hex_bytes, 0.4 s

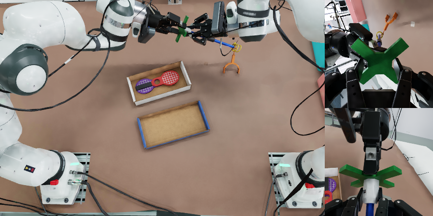R 76 799 634, -89 39 22, 14 -22 97, 28. L 47 780 633, 89 46 -3, -44 86 25, 60. Camera 1036, -4 94 33, 100 4 0

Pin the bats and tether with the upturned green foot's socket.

8037FC8007FF7FF7F4FF87F78027FA80F7F77FFE33
